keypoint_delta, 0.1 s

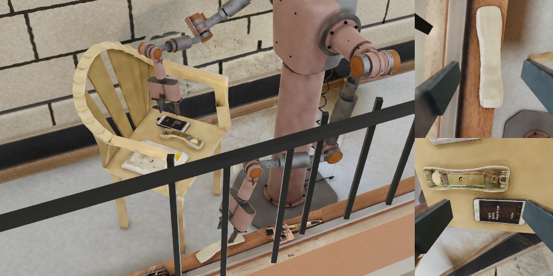R -168 1441 1767, 14 99 -7, -89 16 43, 77. L 69 1539 1175, -33 93 -19, -51 0 86, 66. Camera 1625, 0 67 74, 100 0 0

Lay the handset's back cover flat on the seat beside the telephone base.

R500500500504500498496501502 L500500500502500495497500503
